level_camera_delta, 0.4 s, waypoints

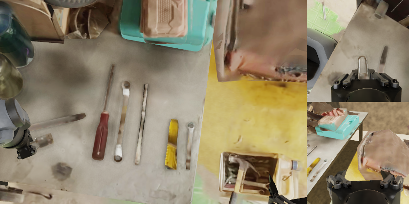R 312 1017 94, -11 58 81, 99 0 14, 90. L -311 1122 174, 0 100 0, -39 0 92, 25. Camera 1165, 0 97 25, 100 0 0

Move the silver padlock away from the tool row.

L500527497499500500475
